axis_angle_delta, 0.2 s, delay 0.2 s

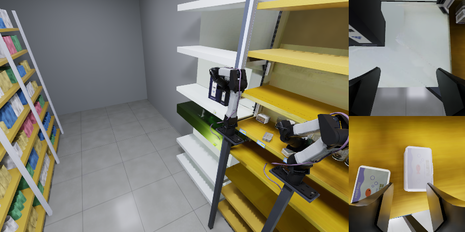R 205 -146 57, 83 -26 -49, -17 -96 22, 52. L 190 504 220, 83 -2 -55, 0 -100 4, 87. Camera -804 -465 719, 39 78 -49, 89 -45 0

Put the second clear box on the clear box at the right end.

right position: -1.0 2.9 0.5; rotation: 0.38 0.39 -0.84 9.1; gripper: 7.2
left position: 0.0 0.0 0.0
